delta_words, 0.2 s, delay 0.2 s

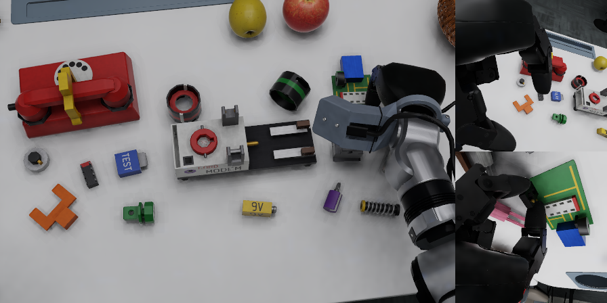R 217 756 329, -6 100 0, -2 0 100, 18, tips 5 72 126, 4 97 121, -41 42 60. L -256 512 85, 57 79 -21, -32 -2 -95, 57, tips 1 -52 120, -3 -123 127, -40 -49 61. Camera 776, 0 94 34, 100 0 0

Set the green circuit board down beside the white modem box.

R up 2 tipaway 0 close 16 L right 13 down 27 away 30 tipaway 1 cw 2 tipleft 2 close 12t501497500i501503500
